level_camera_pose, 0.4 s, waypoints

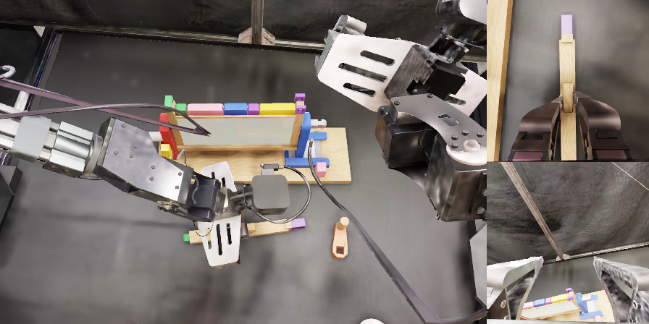R 129 347 307, -4 41 91, 95 30 -9, 63. L -8 674 200, 33 94 4, 11 1 -99, 11. Camera 699, -1 90 43, 100 1 0
R532587327496541591595530491063 L498669300533594504511501401011

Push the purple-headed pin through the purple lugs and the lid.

R532587327496542591595530491064 L498659300533594504511501401000
